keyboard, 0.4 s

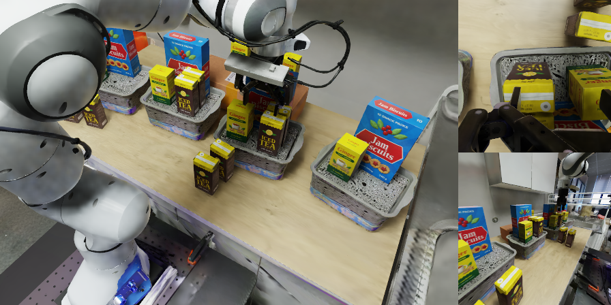R 95 544 661, -1 100 -4, -87 1 48, 85. Camera 790, 2 73 68, 100 -2 0

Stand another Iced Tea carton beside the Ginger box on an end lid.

> a47 f33 s10 i3 e4 l1
